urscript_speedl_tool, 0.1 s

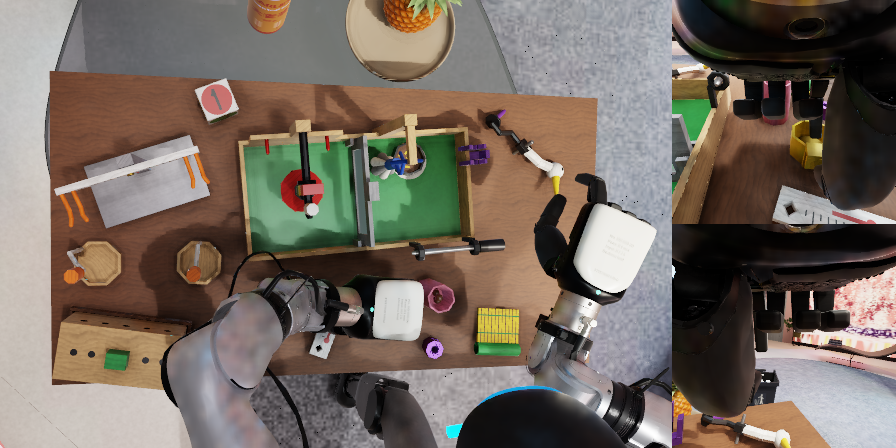R 450 711 11, 31 72 62, -32 69 -65, 27, tips -30 -75 204, -28 -119 215, -11 -72 124, 12 -75 124, 33 -86 130. L 208 838 -190, 14 95 -29, 98 -17 -9, 37, tips 3 76 200, 4 130 208, 10 76 122, 32 81 120, 54 87 122. Camera 1016, 18 98 -5, 98 -18 0

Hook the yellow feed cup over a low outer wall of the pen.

speedl(in_tool([0.000, 0.000, 0.000, 0.00, 0.00, 0.00]), a=5) # right
rq_move(174) # right
set_thumb([0.000, 0.000, 0.000]) # right
set_index([0.000, 0.000, 0.000]) # right
set_middle([0.000, 0.000, 0.000]) # right
set_ring([0.000, 0.000, 0.000]) # right
set_little([0.000, 0.000, 0.000]) # right
speedl(in_tool([-0.001, -0.004, 0.000, 0.00, 0.00, 0.00]), a=5) # left
rq_move(158) # left
set_thumb([0.000, 0.000, 0.000]) # left
set_index([0.000, 0.000, 0.000]) # left
set_middle([0.000, 0.000, 0.000]) # left
set_ring([0.000, 0.000, 0.000]) # left
set_little([0.000, 0.000, 0.000]) # left
